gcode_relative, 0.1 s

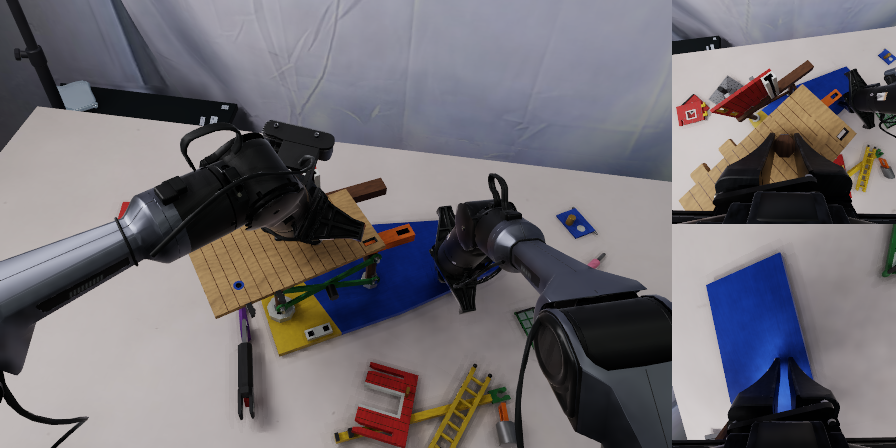R 457 -157 24, 28 9 -96, -91 -29 -29, 9. L 371 48 221, 49 -5 -87, -15 -99 -3, 24. Camera -16 -55 734, 60 10 -79, 16 -99 0

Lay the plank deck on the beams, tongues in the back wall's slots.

T1 G91 G1 X0.0 Y0.0 Z0.0 A0.0 B0.0 C0.0 S8.2
T2 G91 G1 X9.4 Y-7.6 Z-8.6 A-0.1 B0.0 C-0.9 S0.0
